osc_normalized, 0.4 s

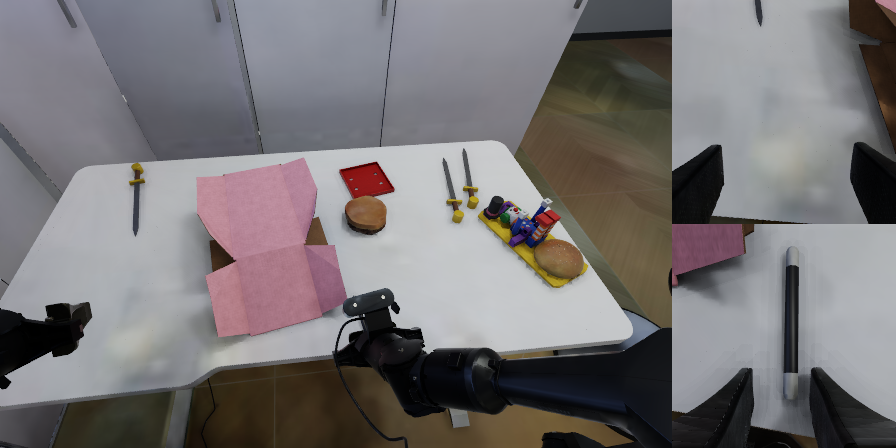R 230 -81 17, 56 12 -82, 21 -98 0, 30. L 197 325 216, 71 9 -70, 12 -99 -1, 69. Camera -15 -10 607, 65 -5 -76, -7 -100 0

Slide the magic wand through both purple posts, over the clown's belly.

[0.002, 0.001, -0.007, 0.000, 0.000, 0.000, 0.40, 0.000, 0.000, 0.000, 0.000, 0.000, 0.000, -0.41]
